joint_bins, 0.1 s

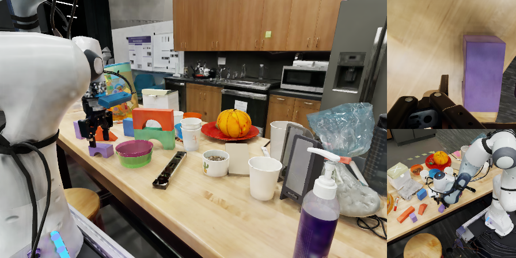R joints 61 1 -19 -155 1 156 -68, 297 274 50, -1 0 -100, -94 -33 1, 67. Camera -92 -425 345, 76 56 -32, 59 -81 -1

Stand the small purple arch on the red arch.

128 130 128 128 130 130 126 194
